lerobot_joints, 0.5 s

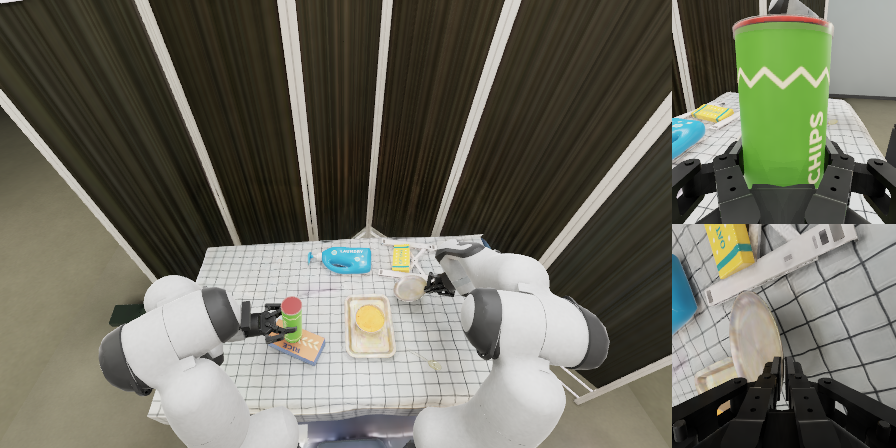R joints -22 13 8 -133 49 142 -72, 531 -312 112, 23 45 -87, -40 -77 -50, 4. L joints 24 13 7 -148 -70 88 116, 376 199 179, 19 -98 -10, -98 -19 2, 58. Camera -84 26 1127, 69 2 -72, 0 -100 -2
{"right_j1.pos": -22.2, "right_j2.pos": 13.0, "right_j3.pos": 8.2, "right_j4.pos": -133.0, "right_j5.pos": 48.7, "right_j6.pos": 142.3, "right_j7.pos": -72.4, "right_grip.pos": 5, "left_j1.pos": 24.0, "left_j2.pos": 13.1, "left_j3.pos": 7.3, "left_j4.pos": -147.7, "left_j5.pos": -69.7, "left_j6.pos": 87.7, "left_j7.pos": 116.4, "left_grip.pos": 68}

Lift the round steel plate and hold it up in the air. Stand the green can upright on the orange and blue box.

{"right_j1.pos": -22.2, "right_j2.pos": 13.5, "right_j3.pos": 8.1, "right_j4.pos": -132.5, "right_j5.pos": 48.6, "right_j6.pos": 142.3, "right_j7.pos": -72.3, "right_grip.pos": 0, "left_j1.pos": 26.3, "left_j2.pos": 17.9, "left_j3.pos": 7.7, "left_j4.pos": -144.6, "left_j5.pos": -65.7, "left_j6.pos": 80.2, "left_j7.pos": 120.1, "left_grip.pos": 21}
